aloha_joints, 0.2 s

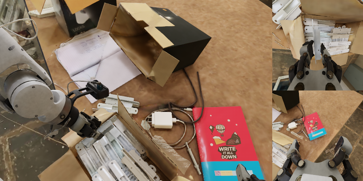R joints -78 -50 111 -126 -38 -4 78, 458 -338 260, 79 22 -57, 29 -96 2, 121. L joints -42 -63 53 -128 -79 23 11, 340 61 122, 32 -34 -88, -15 -94 31, 21. Camera 196 -203 714, 46 37 -81, 63 -78 0
[-0.738, -1.106, 0.929, -2.240, -1.384, 0.407, 0.199, 0.17, -1.357, -0.880, 1.930, -2.202, -0.655, -0.071, 1.358, 1.00]

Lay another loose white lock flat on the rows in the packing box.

[-0.702, -1.157, 0.877, -2.223, -1.435, 0.428, 0.240, 0.00, -1.357, -0.880, 1.930, -2.202, -0.655, -0.071, 1.358, 1.00]
